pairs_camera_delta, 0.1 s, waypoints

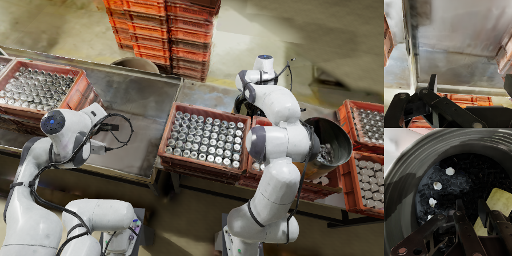R 352 -89 1210, 6 69 72, -99 15 -7, 25. L -376 -3 918, 2 4 100, -100 -7 3, 88. Camera 1192, 1 -49 -87

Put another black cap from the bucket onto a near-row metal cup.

R: position x=+25 y=-1 z=+1 rotation rx=-5.1 ry=+1.7 rz=-12.2 grip=-1
